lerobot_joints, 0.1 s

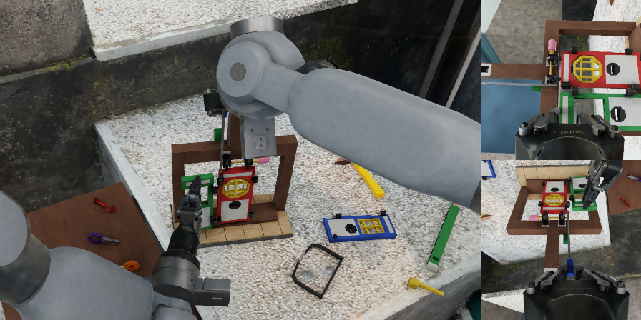R joints -107 -73 85 82 -12 30 -46, 665 -52 342, 69 9 -72, -13 99 0, 12. L joints 136 83 -64 -104 -83 34 -74, 658 -11 167, 98 -18 -1, -1 -1 -100, 23. Camera 2 3 869, 71 -10 -69, -7 -100 7
{"right_j1.pos": -106.7, "right_j2.pos": -72.8, "right_j3.pos": 84.7, "right_j4.pos": 82.5, "right_j5.pos": -11.5, "right_j6.pos": 29.8, "right_j7.pos": -45.6, "right_grip.pos": 12, "left_j1.pos": 135.6, "left_j2.pos": 82.6, "left_j3.pos": -64.4, "left_j4.pos": -104.3, "left_j5.pos": -82.8, "left_j6.pos": 33.6, "left_j7.pos": -74.1, "left_grip.pos": 23}

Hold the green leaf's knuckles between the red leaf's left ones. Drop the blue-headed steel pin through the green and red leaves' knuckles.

{"right_j1.pos": -106.7, "right_j2.pos": -72.8, "right_j3.pos": 84.7, "right_j4.pos": 82.5, "right_j5.pos": -11.5, "right_j6.pos": 29.8, "right_j7.pos": -45.6, "right_grip.pos": 0, "left_j1.pos": 135.8, "left_j2.pos": 83.0, "left_j3.pos": -64.3, "left_j4.pos": -103.4, "left_j5.pos": -82.5, "left_j6.pos": 33.4, "left_j7.pos": -73.5, "left_grip.pos": 0}
